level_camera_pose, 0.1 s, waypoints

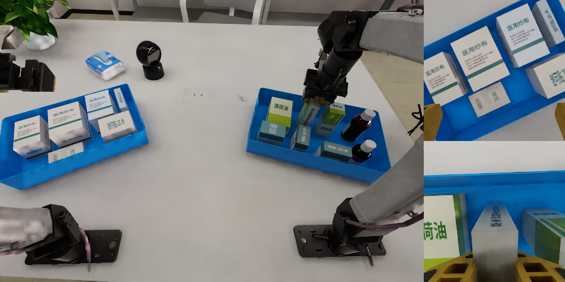R 304 421 445, 9 97 22, 95 -2 -30, 21. L -404 299 354, -1 89 45, 100 0 3, 94. Camera 540, 1 82 58, 100 -1 0
R576605361509597522595498470021 L399575338499589545600500503094

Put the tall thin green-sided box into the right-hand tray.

R575605362507596525596501471000 L399575338498590544600500504094
